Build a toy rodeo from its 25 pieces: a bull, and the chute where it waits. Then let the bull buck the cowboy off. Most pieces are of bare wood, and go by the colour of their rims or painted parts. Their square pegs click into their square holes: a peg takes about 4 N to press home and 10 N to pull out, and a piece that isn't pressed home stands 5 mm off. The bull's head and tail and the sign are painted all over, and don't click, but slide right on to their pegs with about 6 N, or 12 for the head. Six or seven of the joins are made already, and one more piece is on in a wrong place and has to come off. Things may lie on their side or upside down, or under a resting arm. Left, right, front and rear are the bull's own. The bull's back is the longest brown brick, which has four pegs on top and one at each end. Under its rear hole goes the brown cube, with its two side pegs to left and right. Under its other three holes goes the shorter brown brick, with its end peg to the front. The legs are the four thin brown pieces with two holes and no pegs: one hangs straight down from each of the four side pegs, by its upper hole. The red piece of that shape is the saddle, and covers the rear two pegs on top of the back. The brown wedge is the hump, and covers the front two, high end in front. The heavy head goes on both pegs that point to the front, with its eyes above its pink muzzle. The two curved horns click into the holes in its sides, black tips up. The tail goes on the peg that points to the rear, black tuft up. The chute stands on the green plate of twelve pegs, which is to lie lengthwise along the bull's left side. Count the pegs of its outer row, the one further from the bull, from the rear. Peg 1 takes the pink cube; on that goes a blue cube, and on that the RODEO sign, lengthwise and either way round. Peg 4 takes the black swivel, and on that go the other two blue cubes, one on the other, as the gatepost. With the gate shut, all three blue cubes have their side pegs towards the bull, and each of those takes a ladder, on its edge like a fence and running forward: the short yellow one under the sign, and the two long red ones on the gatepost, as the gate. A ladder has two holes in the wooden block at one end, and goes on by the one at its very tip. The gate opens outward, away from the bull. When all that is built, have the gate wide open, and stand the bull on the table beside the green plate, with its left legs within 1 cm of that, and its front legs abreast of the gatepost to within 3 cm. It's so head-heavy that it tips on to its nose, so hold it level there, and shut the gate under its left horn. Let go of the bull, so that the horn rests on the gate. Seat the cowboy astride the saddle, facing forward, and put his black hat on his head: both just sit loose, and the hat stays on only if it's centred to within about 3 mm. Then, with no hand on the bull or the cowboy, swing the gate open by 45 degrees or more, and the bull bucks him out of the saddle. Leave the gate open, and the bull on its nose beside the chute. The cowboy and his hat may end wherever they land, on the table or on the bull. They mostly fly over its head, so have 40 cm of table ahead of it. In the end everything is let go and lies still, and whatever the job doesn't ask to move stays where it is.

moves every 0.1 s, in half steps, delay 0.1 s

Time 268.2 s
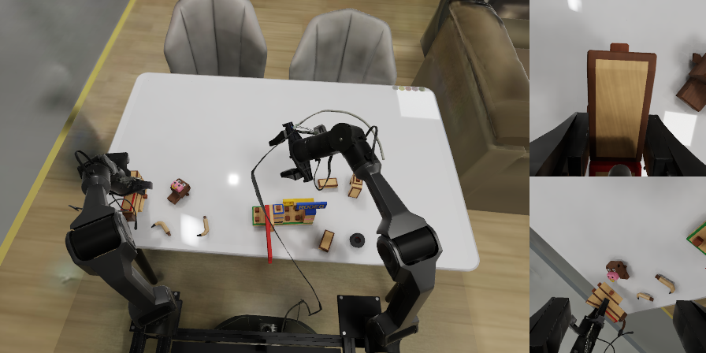C560 R508683368438575522535552422070 L398721363501597525600499502031

R557538525487520475500 L497492497
R563542531488522474495 L497492500
R567544536490524475495 L497492500
R565540535491524477500 L497494500
R568546535492524475494 L497494500
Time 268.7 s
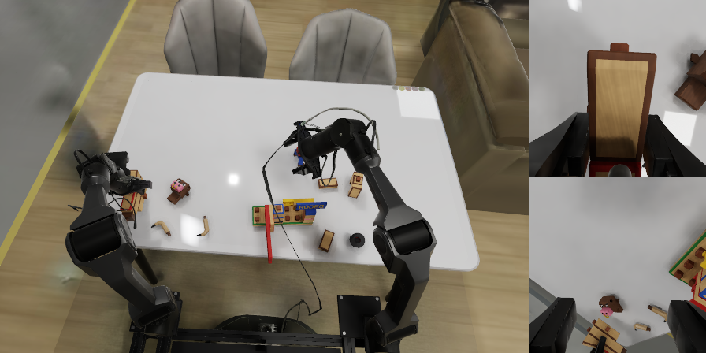C560 R519691375452585524529541414063 L398720363500597525600499502031

R571550534492526472494 L500498500
R572552533492526472500
R574558527489524472500
R577562521489522472500
R577566518488520471500
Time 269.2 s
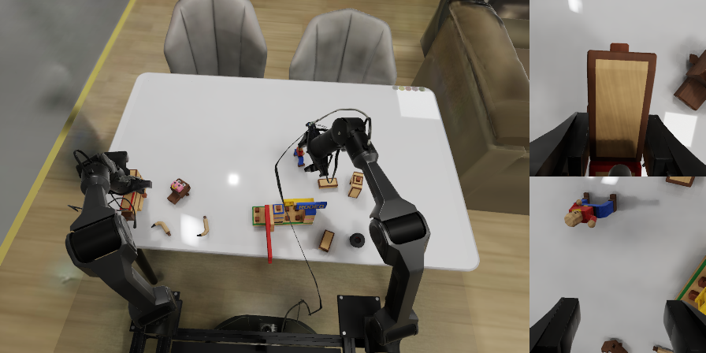C560 R529702382468592524521532408058 L398720363500597525600499502031

R559546511491514477500
R561550505490514475500
R567554502488514474500
R570556502488514474500
R575562496485514471500
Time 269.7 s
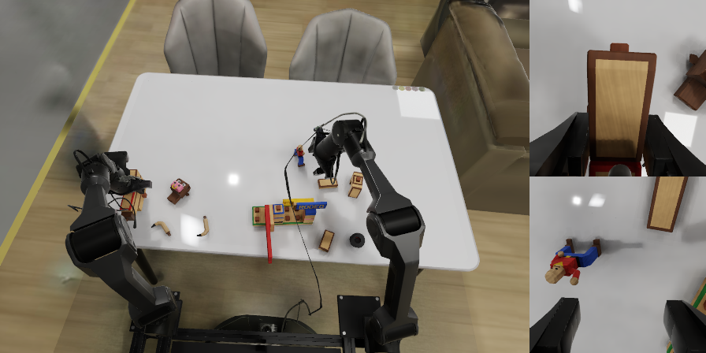C560 R537711384478595521516524404058 L398720363500597525600499502031

R572560490485514471500
R564548489487510473500
R557540486487508475500
R553532482487506478500
R548526478486506480500
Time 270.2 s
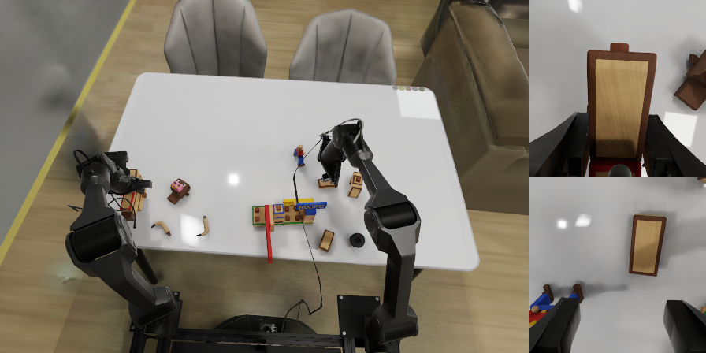C560 R545722384490598514512515402058 L398720363500597525600499502031

R546522477486506480500
R541514480489504482500
R537512482492502482500
R533514483493502484500
R533518483493502484500
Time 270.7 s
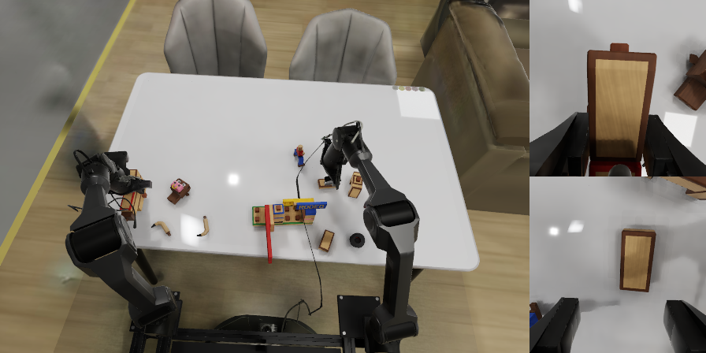C560 R547725383492599510510511401058 L398720363500597525600499502031

R531520485492502485500
R531518485493500486500
R530512486495500485500
R529506488496500486500
R528502489498500487500
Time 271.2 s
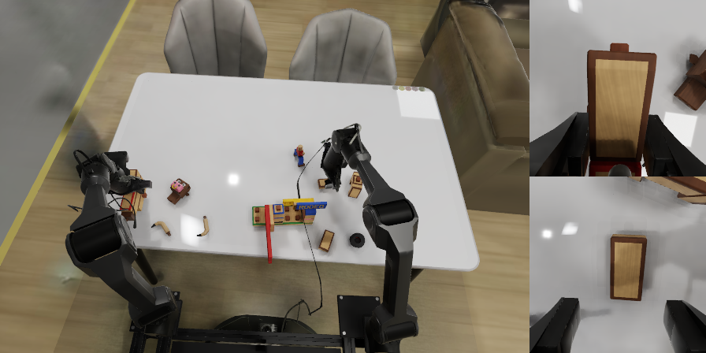C560 R548728382494600507510508401058 L398720363500597525600499502031

R526502491498500487500
R528500492498500487500
R528500492498500487500
R523500491498500487500
R518498492499500492500
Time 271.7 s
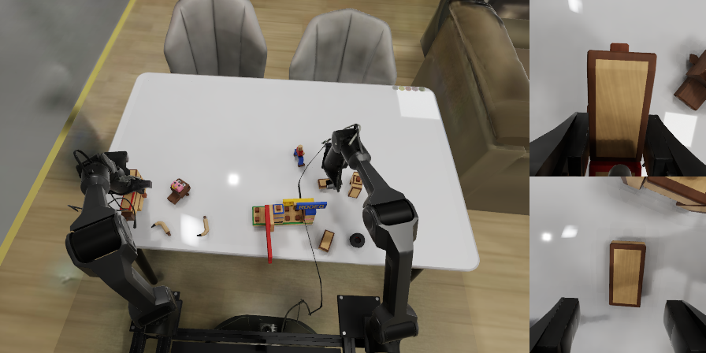C560 R550729382496600507511508401058 L398720363500597525600499502031

R510496495
R503494497
R500494500
hold
hold
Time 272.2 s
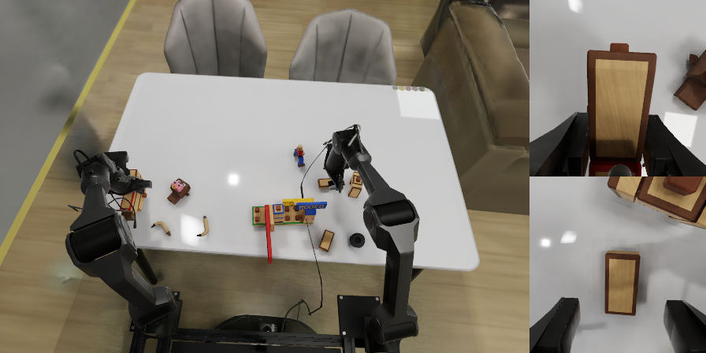C560 R552729381499600507511507401058 L398720363500597525600499502031

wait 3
R500516500498502499500
R500530503
R500528503
R500534503
R499536504
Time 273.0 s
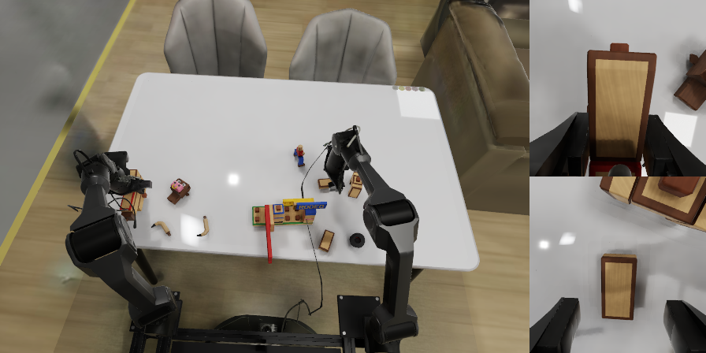C560 R552731381500600506510506401058 L398720363500597525600499502031

R498538506
R498530506
R499526504
R499526504
R499528504
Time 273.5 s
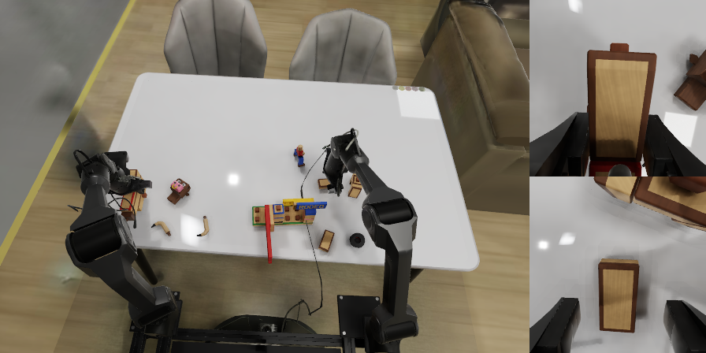C560 R552735381500600506510506401058 L398720363500597525600499502031

R499530504
R499528504
R499522504
R499516504
R499512502500500500460
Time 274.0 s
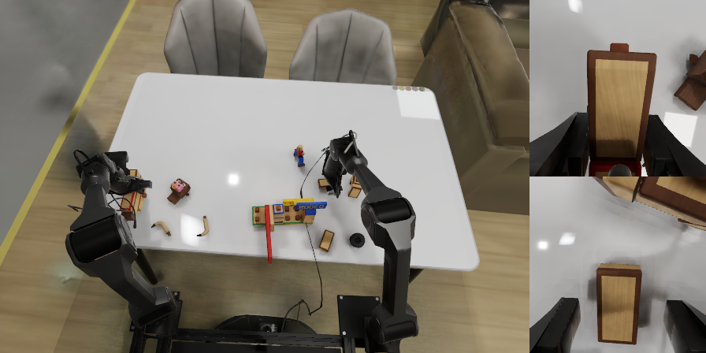C560 R552738381500600506510506401058 L398720363500597525600499502031

R499512502500500500460
R499512502500500500460
R499510502500500500474
R499512502498500499489
R499514502
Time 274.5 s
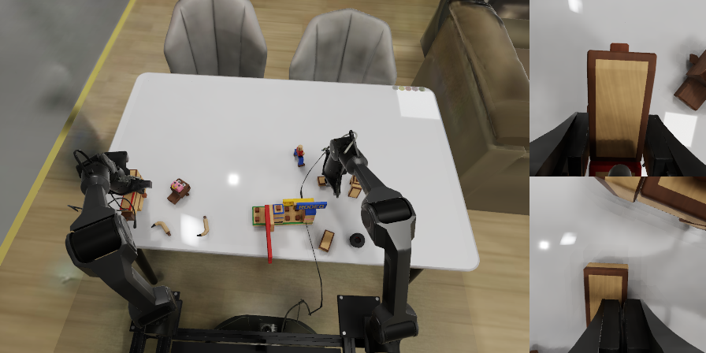C560 R552737381500600507510507401000 L398720363500597525600499502031

R499512502
R499512502
R500512500
R500510500
R500510500
R500510500
R498510499
R498510499
R500510500
R501510498
R500510497
R500510497
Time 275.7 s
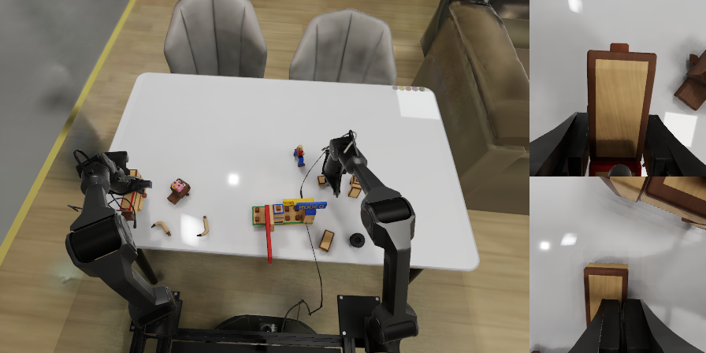C560 R552738382500600507510507401000 L398720363500597525600499502031

R500508497
R500508497
R500508497
R500510497499500502540
R501510498499500502540
R501508496497500500540
R501508496497500500521
R501506496497500500508
R501504496
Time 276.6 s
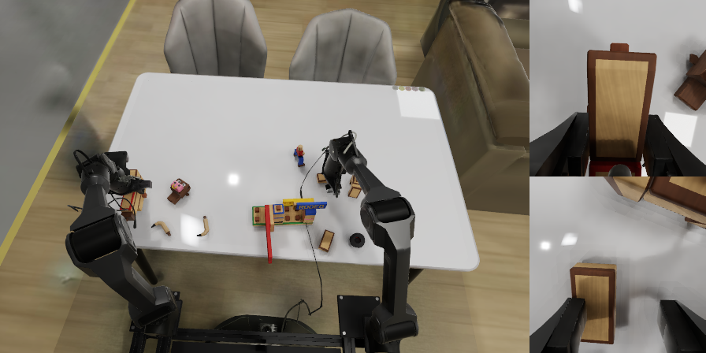C560 R552738382500600507510507401050 L398720363500597525600499502031

R501504496
R501504496
R501504496
R501504496
R501504496
R501504496
R501504496
R501504496
R501504496
R501504496
R501504496
R501504496
R501504496
R501504496
R501504496
R501504496
R500484497
R500464497500500500500
R500452497501488498500
R501440496501476498500
R502436501503462497500
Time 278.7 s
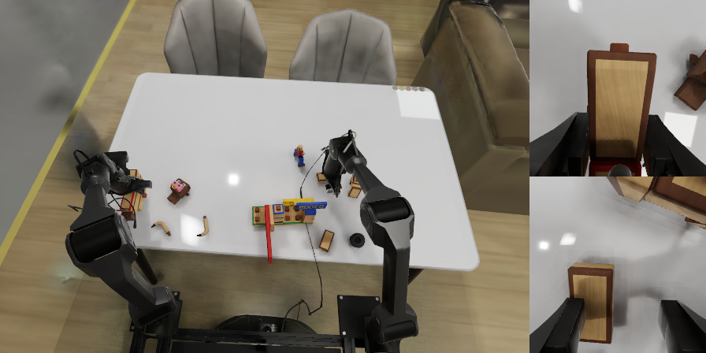C560 R552737382500600506514506401050 L398720363500597525600499502031

R500438506505454497500
R499442510508452497500
R501446511511450496500
R501446511511450496500
R502446513511450496500
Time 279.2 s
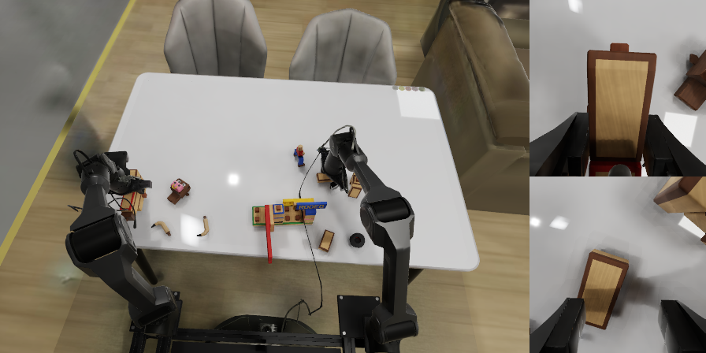C560 R552735382500600506541506409050 L398720363500597525600499502031

R502444513511450496500
R502444513511450496500
R504446511511450496500
R505446512511450496500
R505446512512450495500
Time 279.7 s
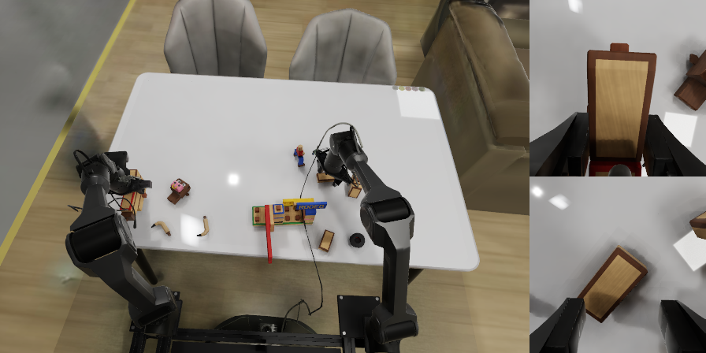C560 R551734383500600508569506428050 L398720363500597525600499502031

R505444512512450495500
R505446512511450494500
R504444514512450495500
R504446514511450496500
R504448511510450495500
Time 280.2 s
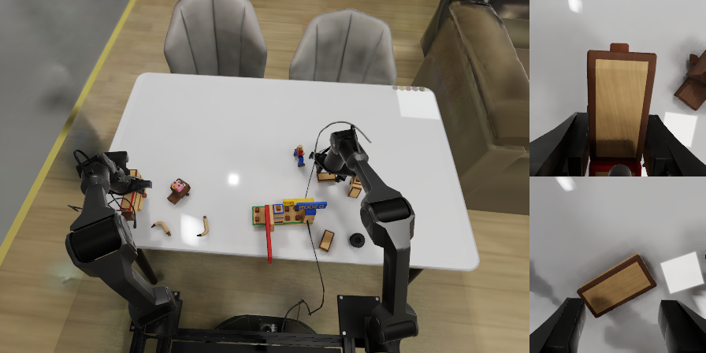C560 R552732385500600510590505456050 L398720363500597525600499502031

R505448510510450495500
R505452510510452495500
R505454510510452495500
R505452510510452495500
R504452511511450494500
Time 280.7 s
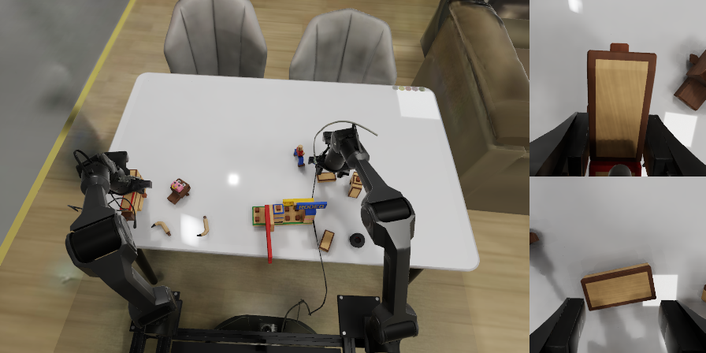C560 R552731385499599511600502492050 L398720363500597525600499502031

R504454511511450494500
R505454510510450495500
R503454508510450495500
R503454508510452495500
R502456510510452495500
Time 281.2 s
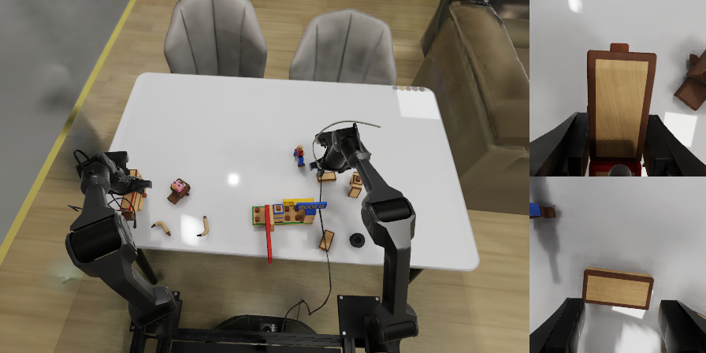C560 R553731386499599512597498523050 L398720363500597525600499502031

R502454510510452495505
R503454508510450495505
R505456507508450494500
R505456507508450494500
R503456508508452494500
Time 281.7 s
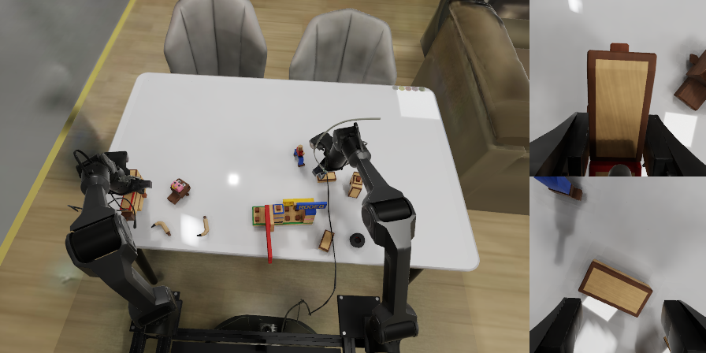C560 R553730387499599513584494555055 L398720363500597525600499502031

R503456508510452495500
R503458508510452495500
R505458507510452495500
R503458505508452494500
R503458505508452494500
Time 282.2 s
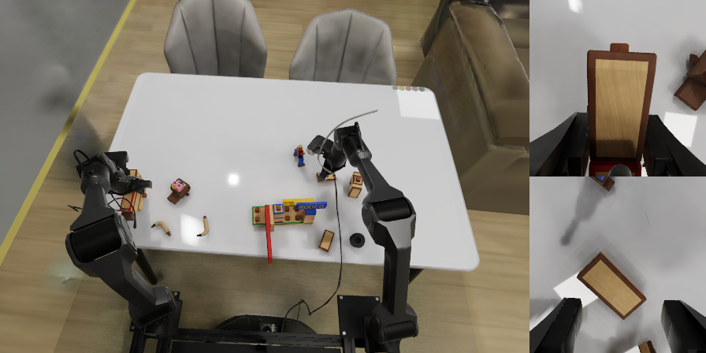C560 R554730387499599513558490581055 L398720363500597525600499502031

R502458507508452494500
R502458507508450494500
R503458505508452494500
R503458505508452494500
R505460507508452494500
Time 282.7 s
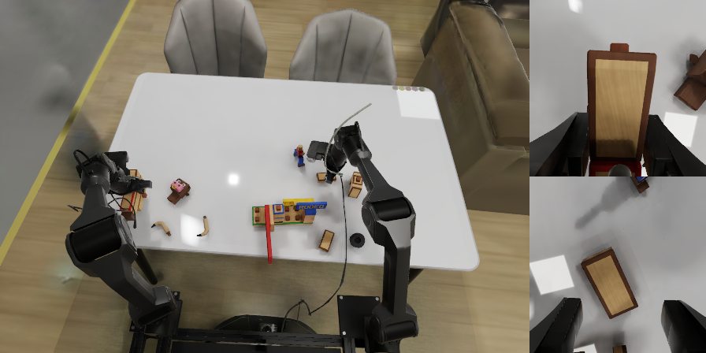C560 R554730388499599513530488595055 L398720363500597525600499502031

R505460507508452494500
R507464498505452494500
R507466492500456494500
R507468492500468497500
R504472493501482498500
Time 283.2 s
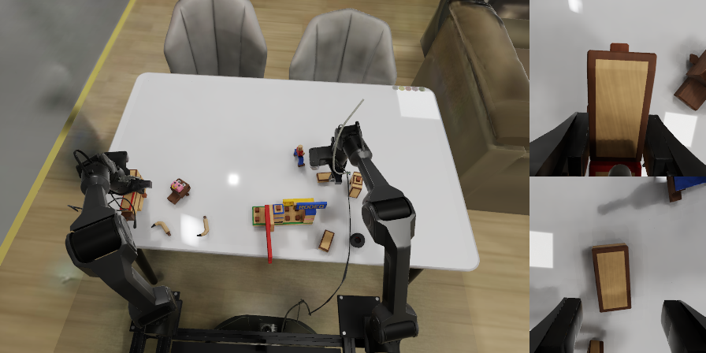C560 R555730388499599512498488599055 L398720363500597525600499502031

R504474495502490501500
R502478494
R502482494502494501500
R501480496
R501474498
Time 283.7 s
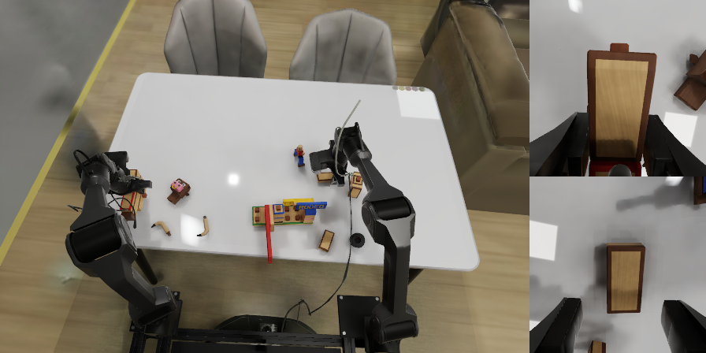C560 R556732386500600509490491599055 L398720363500597525600499502031

R502470501
R500468503506500502500
R500466503506500502500
R502466504506500502500
R500468503
R500472503
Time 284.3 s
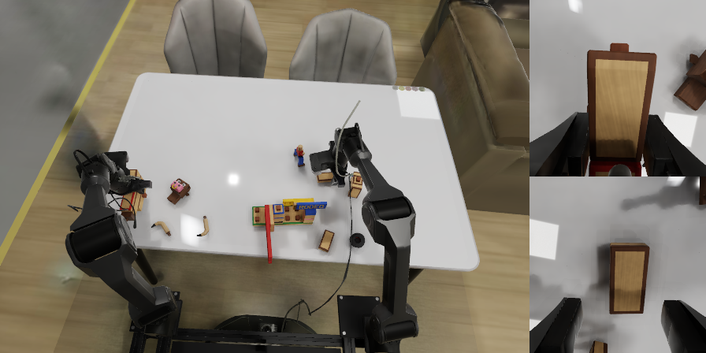C560 R556732386500600509490491599055 L398720363500597525600499502031

R499480504
R499490502
hold
hold
hold
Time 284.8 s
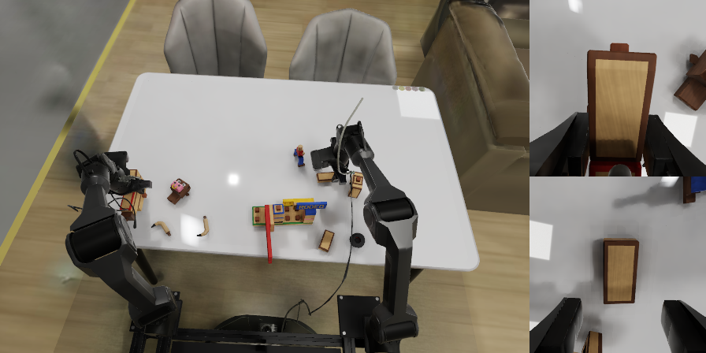C560 R556729387499599511490489599055 L398720363500597525600499502031

hold
R497518500504500501500
R494534500507500501500
R495534503507500501500
R494534510507500501500
R494530510
R494530510
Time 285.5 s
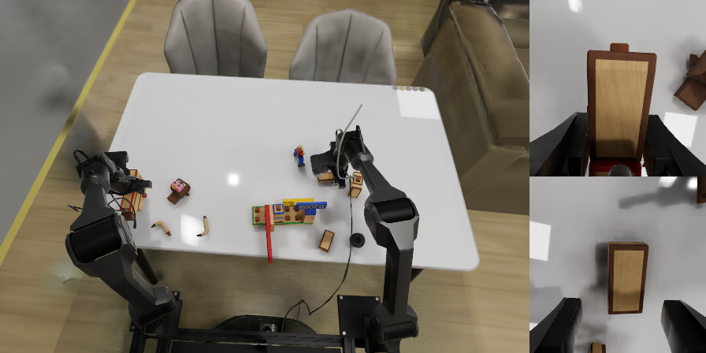C560 R556733386499599513489487599055 L398720363500597525600499502031

R495526506
R495528506
R493530505
R495532506
R495534506
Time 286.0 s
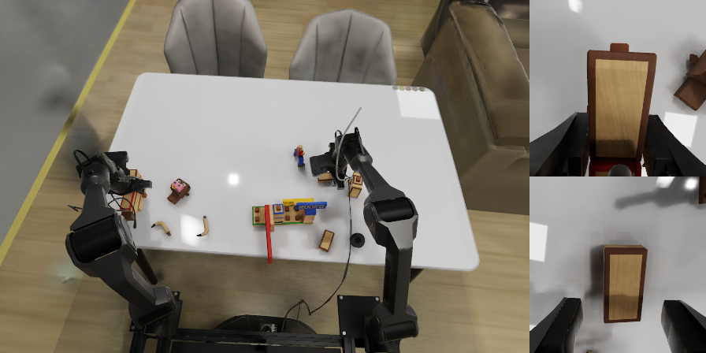C560 R556736387499599514489486598055 L398720363500597525600499502031

R493532505
R495526503
R495520503
R495514503
R496514502
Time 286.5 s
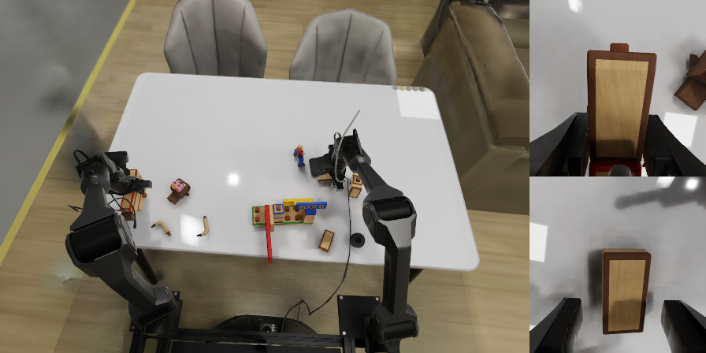C560 R556738387499599514489486598055 L398720363500597525600499502031

R495514503500502500460
R495514503500502500460
R496512502500502500460
R496506502500500500471
R499506502500500500471
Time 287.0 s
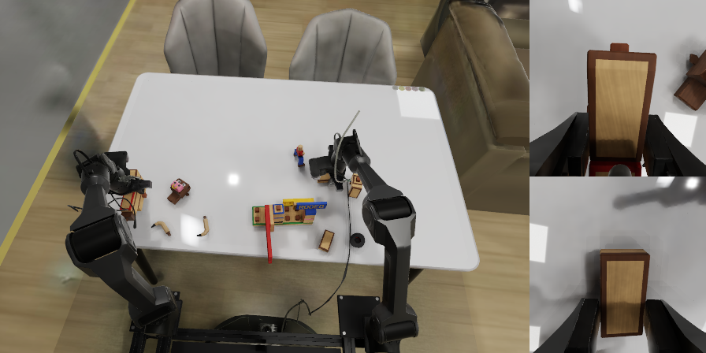C560 R556739387499599514490486599029 L398720363500597525600499502031

R499506502500500500471
R499506502
R499506502
R500504500
R500504500
R500504500
R500504500
R500504500
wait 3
R500484500 L526478507507504501490
R498464499 L551458512515508505490
R502456510507504498490 L571446516522510505490
R504448517513506498490 L579442518524510502490
R508442528521510497490 L577446518524510502490
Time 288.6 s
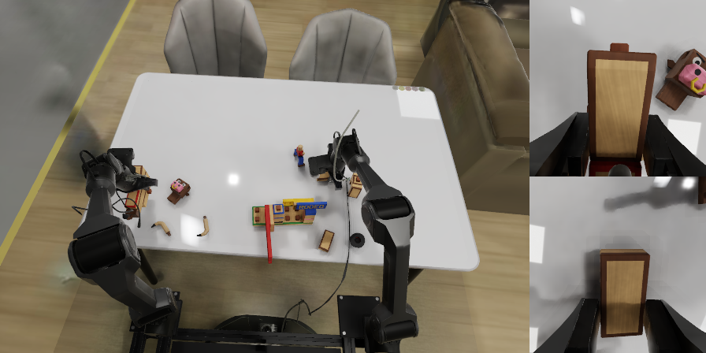C560 R555739389499599516491484598029 L405714364499595532600502498031

R508438533527510497490 L577448518524510500490
R506434545533512499490 L577448521527510499490
R506434548537512500490 L578448522528510498490
R505444534527508499490 L554464520521506497490
R504442532528508501490 L556464521521506497490
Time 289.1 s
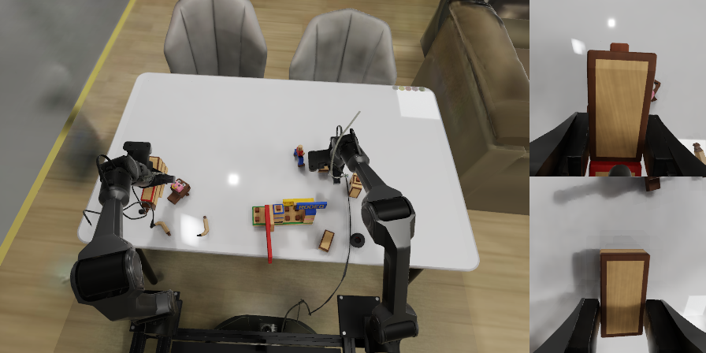C560 R556735395502596529498471596029 L420704366501589546599504490031

R501438535533506502490 L563460522524508494490
R499430544539508504490 L576450526529512494490
R500434537531506503490 L556462524522508495490
R497430537533504505490 L557460525524508494490
R494426537536504504490 L563456528525508492490
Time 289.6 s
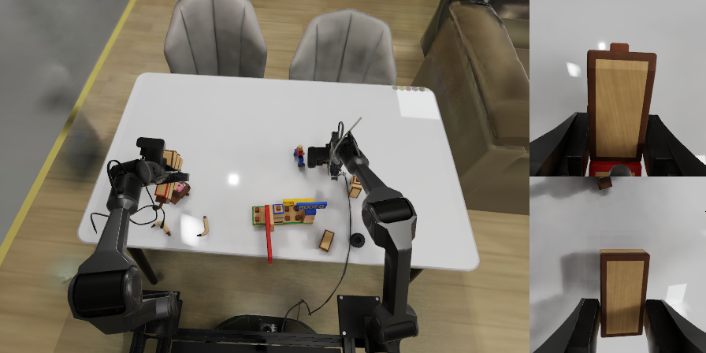C560 R556733401503590543503457590029 L433697367507582557599503484031

R489420543542504507490 L575448530529512491490
R490424536534502506490 L556458527525508492490
R488420535536500507490 L556456527526508491490
R484414537538500509490 L565452529529508488490
R480408541543500511490 L579444531531510485490
